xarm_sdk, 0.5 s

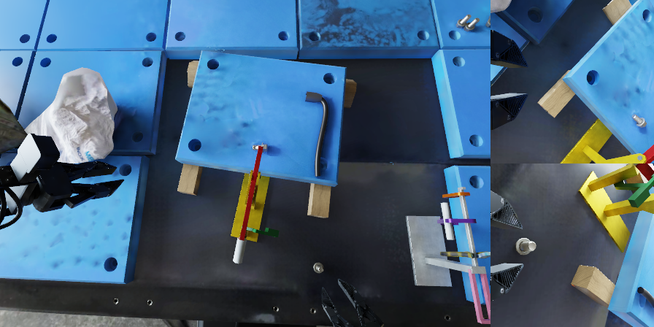R 4 -198 25, 65 33 -68, 45 -89 0, 44. L 261 362 189, 31 -39 -87, -79 -61 0, 33. Camera 161 19 764, 24 4 -97, 4 -100 -4
right.set_servo_cartesian([3.6, -198.3, 24.6, -179.9, -46.8, 27.0])
right.set_gripper_position(365)
left.set_servo_cartesian([261.1, 362.0, 189.3, -179.7, -29.9, -52.7])
left.set_gripper_position(274)

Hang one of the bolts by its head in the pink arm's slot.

right.set_servo_cartesian([36.3, -181.0, -9.1, -180.0, -46.8, 27.1])
right.set_gripper_position(279)
left.set_gripper_position(278)
